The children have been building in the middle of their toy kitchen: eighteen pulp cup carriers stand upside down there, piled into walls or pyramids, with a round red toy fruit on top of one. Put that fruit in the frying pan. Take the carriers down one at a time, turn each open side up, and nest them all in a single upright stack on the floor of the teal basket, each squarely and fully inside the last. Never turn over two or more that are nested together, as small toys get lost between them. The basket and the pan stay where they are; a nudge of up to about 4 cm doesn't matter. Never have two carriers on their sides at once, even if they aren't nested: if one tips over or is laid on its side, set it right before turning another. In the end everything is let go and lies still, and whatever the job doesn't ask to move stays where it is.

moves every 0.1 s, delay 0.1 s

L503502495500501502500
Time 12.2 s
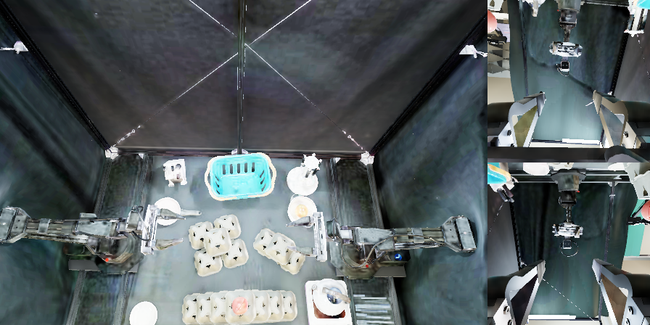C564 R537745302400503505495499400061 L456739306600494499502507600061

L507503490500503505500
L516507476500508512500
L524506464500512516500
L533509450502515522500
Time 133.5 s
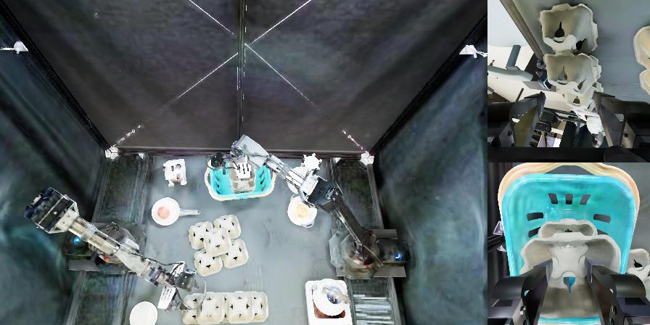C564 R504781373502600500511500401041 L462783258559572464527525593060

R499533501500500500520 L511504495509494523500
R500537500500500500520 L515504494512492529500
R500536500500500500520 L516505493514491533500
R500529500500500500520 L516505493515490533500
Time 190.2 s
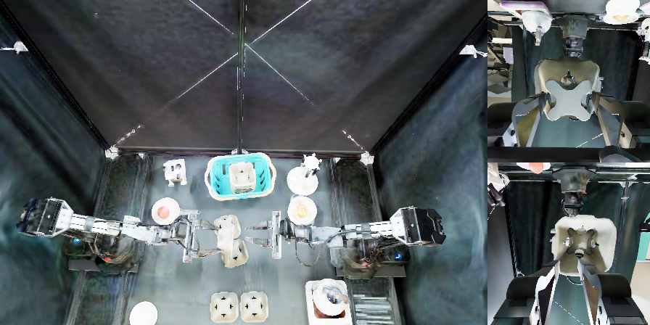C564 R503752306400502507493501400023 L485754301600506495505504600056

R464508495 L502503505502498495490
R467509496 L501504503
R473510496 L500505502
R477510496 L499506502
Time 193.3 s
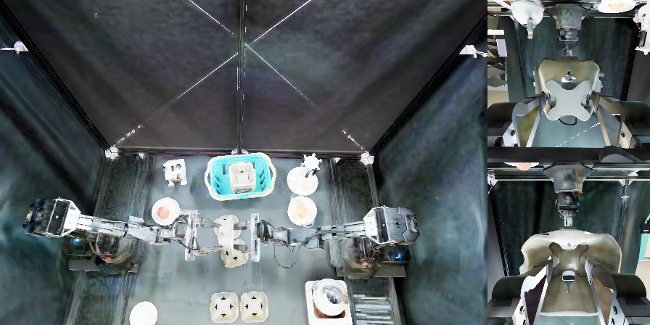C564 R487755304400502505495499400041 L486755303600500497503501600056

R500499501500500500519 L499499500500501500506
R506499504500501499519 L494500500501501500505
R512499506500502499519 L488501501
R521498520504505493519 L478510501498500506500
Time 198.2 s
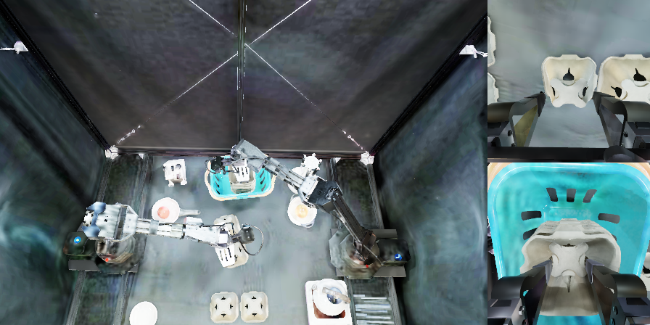C564 R504788374501600501511501401042 L493798300517599499475506597060

R500502498 L506522502500496514500
R500500497 L503522503500498507500
R501493497 L502516503
R500488497 L501511504
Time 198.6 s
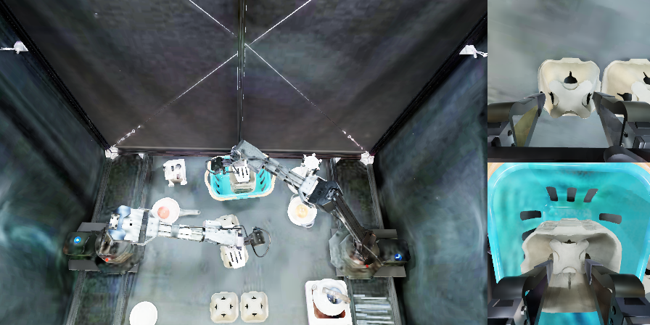C564 R504789374501600501512501401040 L495806300500600499472501596060

R500481497501500502483 L501505504
R499477497502500504483 L500502503
R498475496503500505490 L499502503500499501461
R499477495503500505500 L499501502500499501461
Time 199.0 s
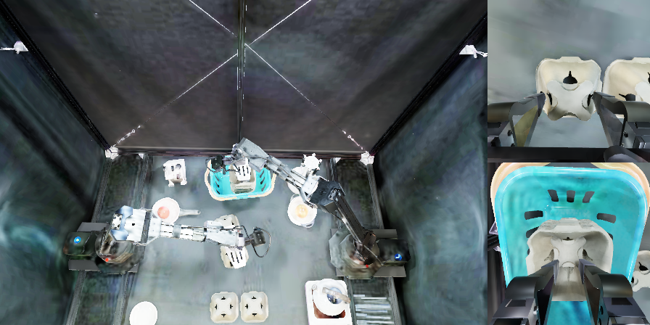C564 R504783374499600502512502401024 L496808300500600499472501596058

R501479492504501507500 L499501502500499501466
R501480490505502508500 L499501503500499501466
R501480486506502511500 L499495502500499500466
R500482483506501512500 L499488502
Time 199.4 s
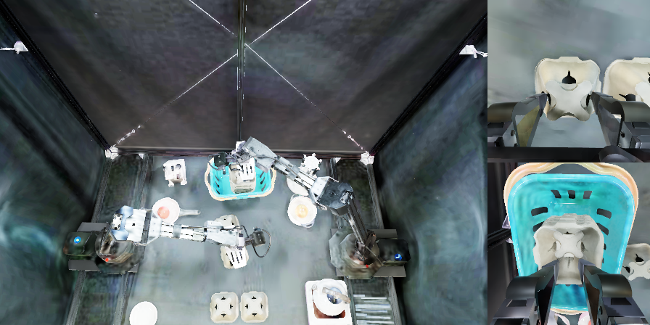C564 R505775372490599508509509401023 L496808300500600499472501596056

R501483481506502513500 L497470502500500496490
R501485481506502513500 L498452502499501491490
R501488478506502514500 L496434502499504480490
R501492478505502514500 L491429503500507473490
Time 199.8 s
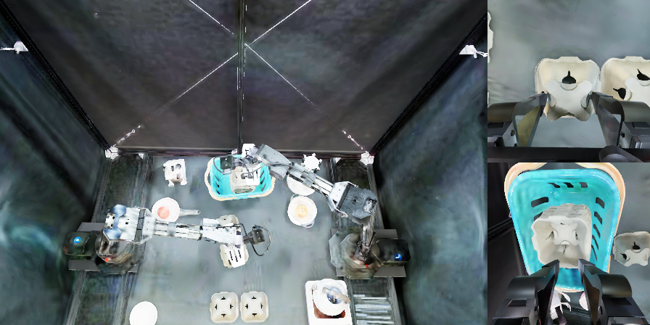C564 R505768367475595517505519402023 L495798300506600499473503596056

R501494477505502515500 L489433504501508466490
R501495477504502515500 L489440503502509463490
R503492465504502522500 L490451503503508461490
R504490453505502529500 L491457504503507460490
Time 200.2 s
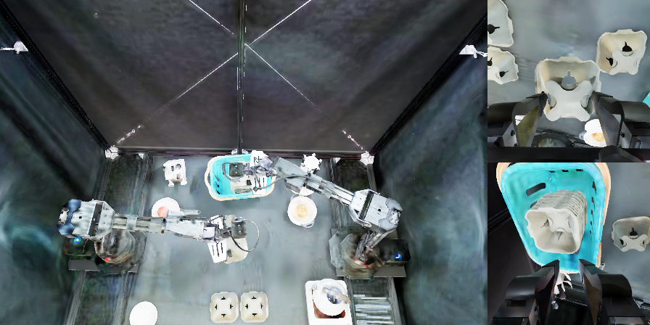C564 R506764360458587525498526404023 L491776301544590497485511598056

R504490444503501535500 L493464503504506460490
R504493441502499536500 L493469503505505460490
R504497440498497535500 L494475502506505460490
R504500440496495534500 L495477501506505460490
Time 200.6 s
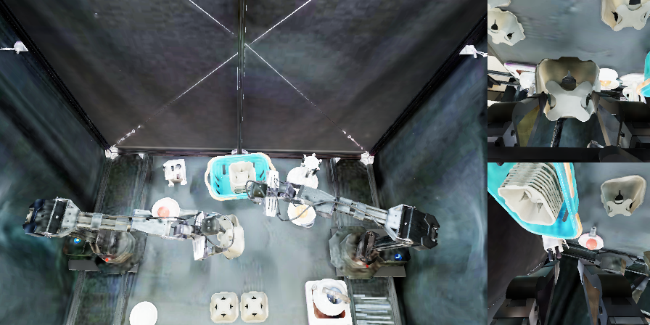C564 R508757342426561530485528405023 L489763302581559497496511599056

R502502439492493533500 L495482500506503463490
R500503439489491532500 L496485502505501466490
R496505440488488529500 L496491502503500473490
R493506441489486527500 L497497499503501479490
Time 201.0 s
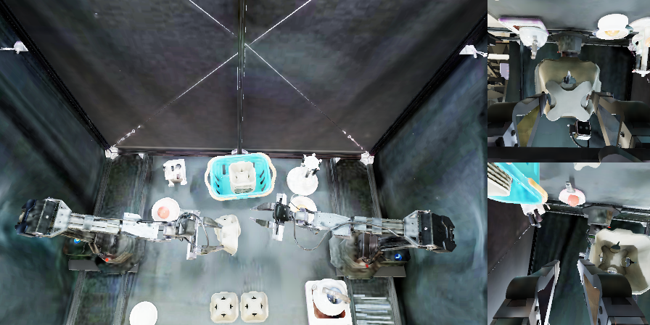C564 R508753321405525520483513402023 L487755303598518497503504600055

R480509451491488519500 L498502499503500486490
R468511462492490513500 L498504499502500491490
R460513480495495505500 L498506499501500496490
R456510490497498501500 L498507498
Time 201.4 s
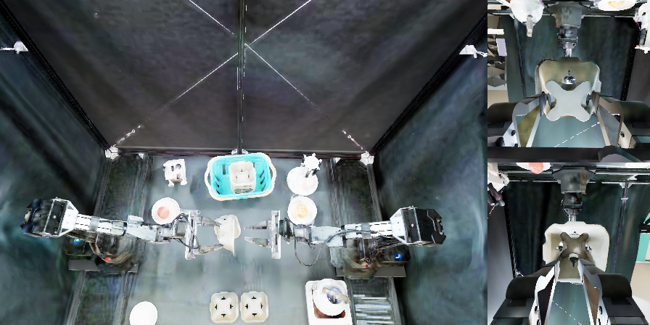C564 R502752306400502506494501400023 L486753304600499497503502600055

R461509496 L499509498
R466510497 L499508498
R475510497 L499509498
R482511496 L499507498
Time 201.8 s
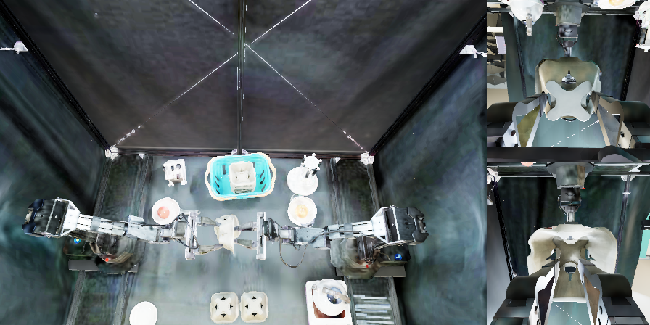C564 R490752305400500506494499400023 L486754304600499497503502600055

R488511496 L499504498
R492511496 L500502498
R494510496
R495511496
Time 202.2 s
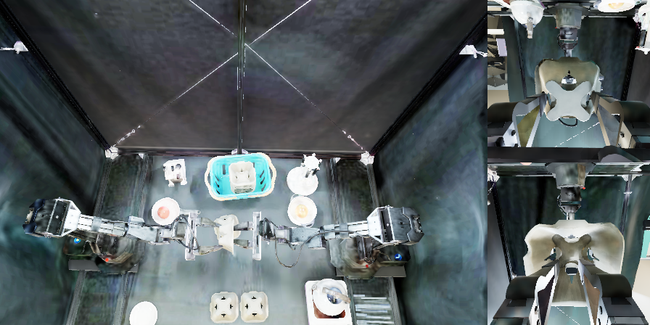C564 R488752305400500506494499400023 L486755303600500497503501600055

R495511496
R495511496
R496507496
R498504497
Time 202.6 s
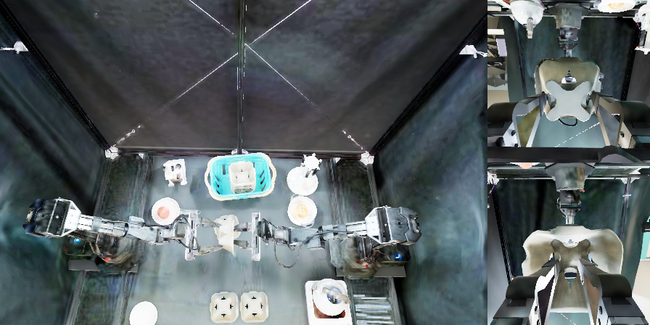C564 R487754305400502506494499400023 L486755303600500497503501600055

R499502499
hold
hold
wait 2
R500499500500500501538
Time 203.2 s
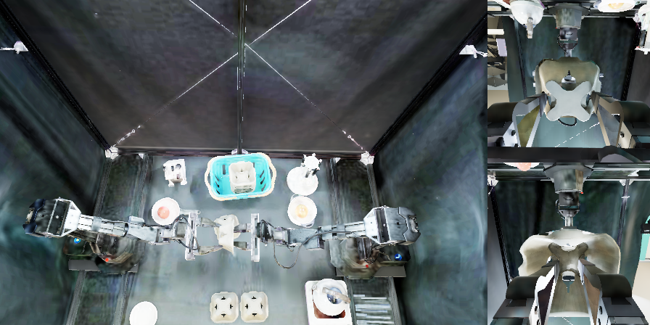C564 R487755304400502505495499400023 L486755303600500497503501600055

R500500500500500500538
R500500500500500500525
R500501500500500500520
R500501500500500500520
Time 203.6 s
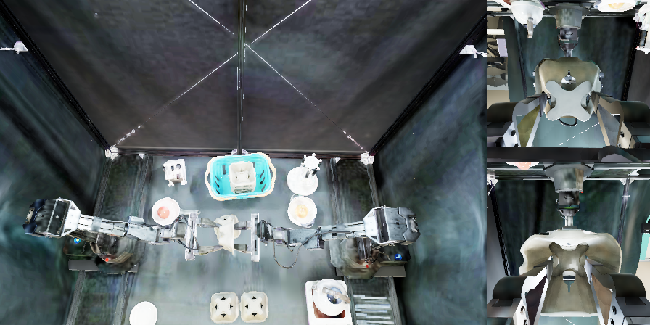C564 R487754304400502505495499400040 L486755303600500497503501600055

R500501500500500500520
R500501500500500500520 L499499500500500500514
R500500500500500500520 L499499500500500500506
R506501503501500499520 L494500500500500501505
R512500506501501498520 L488500499
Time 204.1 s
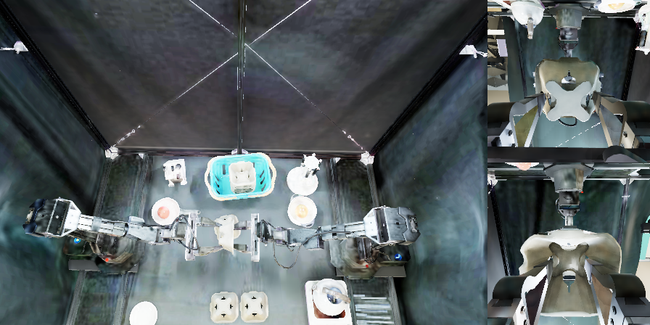C564 R487754304400502505495499400040 L486755303600500497503501600059

R521500520504504492520 L478508491499503505500
R528500535507508486520 L470516481498506509500
R527500552510511478520 L471530467496510516500
R525503560512512471520 L475540457494512522500
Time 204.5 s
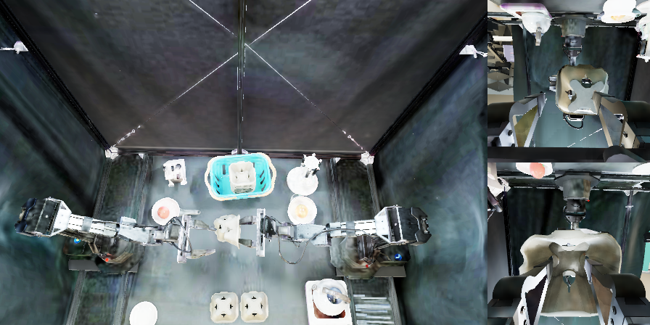C564 R493754311401513510491505401040 L479759299599507493507503600060

R518501565512511467520 L482547450495513526500
R514498566510509465520 L487550447496513528500
R511499564506506463520 L493550446498512528500
R509502563502505463520 L499546446499511527500
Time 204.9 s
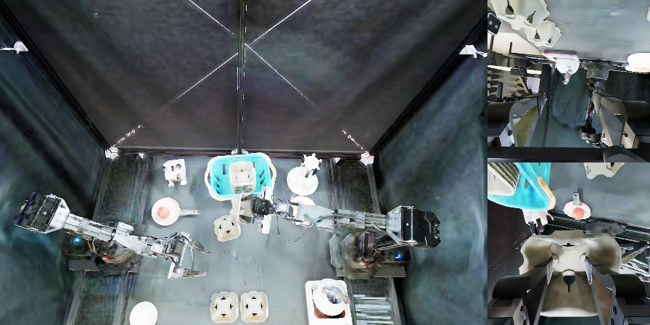C564 R499756332416548525486524404041 L472775283590537477520513597060

R507506562500503462520 L502541451500509525500
R506508560498501461520 L503537456501507523500
R506510558494499462520 L505529464502505518500
R505512557491497462520 L505523469502504514500
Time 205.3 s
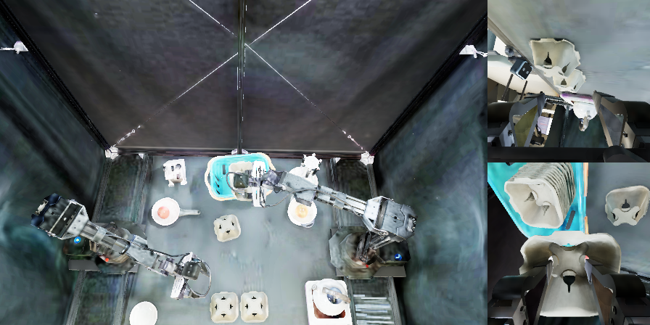C564 R501759353447581525496528404041 L472791266571562468525520595060

R505515550489497466520 L505514478501502509500
R506517542488497469520 L505507485500501505500
R505517529489497477519 L504500492
R505518520491497483519 L504497495
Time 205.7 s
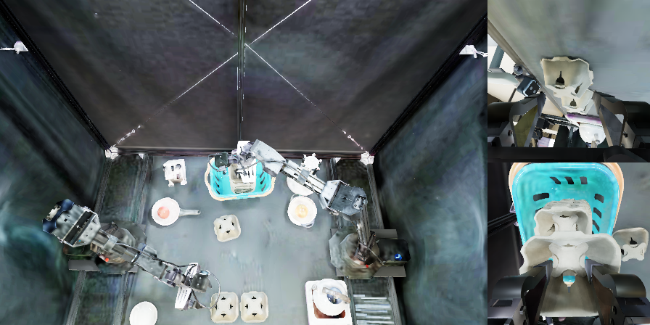C564 R502766369484598511509513401041 L472797260562571467525522594060

R504513512494498490519 L504495497
R504509507497499495519 L504495497
R503502503499499498519 L503495497
R503497502500500500519 L503495497
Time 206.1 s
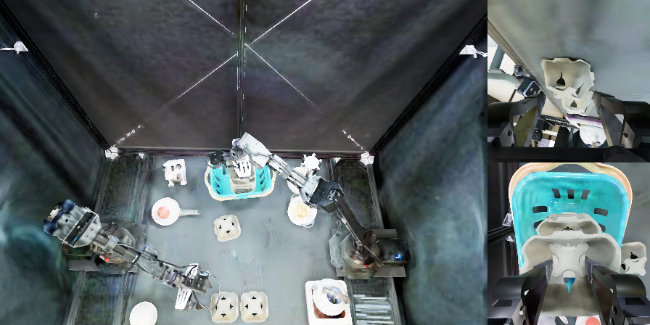C564 R503773373497600504512504401041 L472797259562571467525522594060

R503493503500500501519 L503495498
R503493501500500501519 L502496499
R503493501500500501519 L501498500
R504493502500500501519
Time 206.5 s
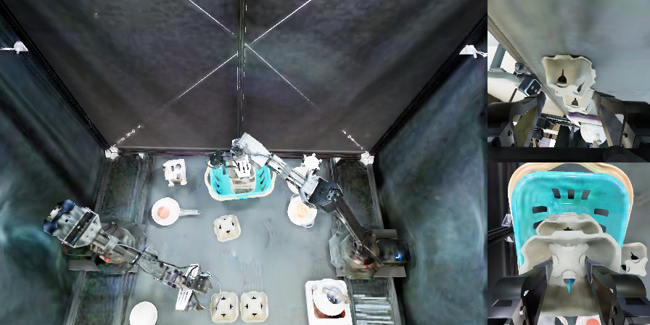C564 R503774373497600504512504401041 L473797259562571467525522594060

R503493502500500501519
R503493501501500501519
R502493500501499501519
R501494499501499501519
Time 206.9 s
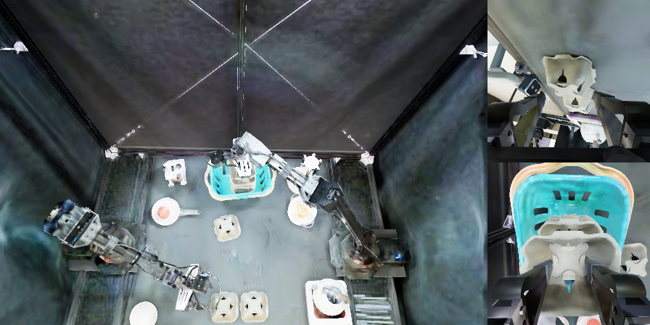C564 R503773374497600503512504401041 L473796259563571467525522594060

R500498499500500500519
R500500500500500500519
R500501500500500500519
R499501500500500500519
R500501500500500500519
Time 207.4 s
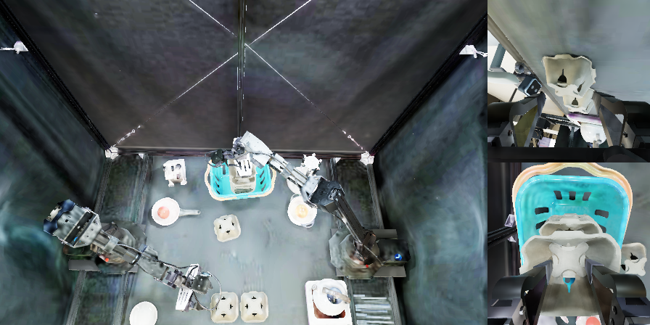C564 R503772374496600504512504401041 L473796259563571467525522594060

R500501500500500499519
R500506500499500499519 L501500499501500503500
R499511500499500498519 L503500498502499507500
R499524500498500496519 L508501496505497516500
R499538500496500494519 L512504495508495523500
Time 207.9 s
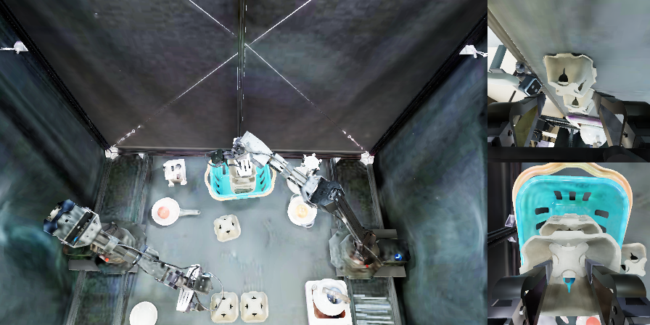C564 R504773374497600504512504401041 L474796258559574468523522595060

R499541500497500495519 L515506494511493530500
R499539499498500496519 L518505493513491534500
R499529499498500498519 L518506494514490533500
R500520499499500499519 L517506495514490531500
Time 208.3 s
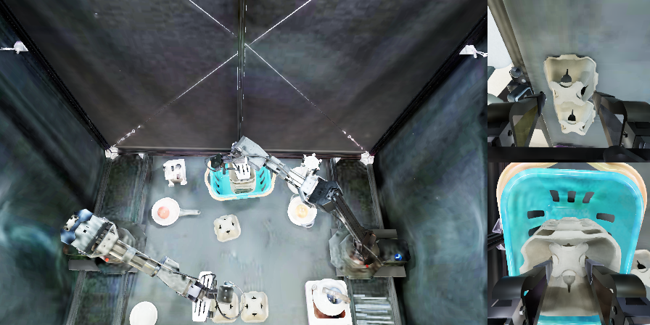C564 R504783374501600501512501401041 L480797254531593483508516598060

R500513498499500499496 L514512497512492526500
R499508499 L511518498510493522500
R499503499 L507522500506496513500
R499502499 L504523502503497506500
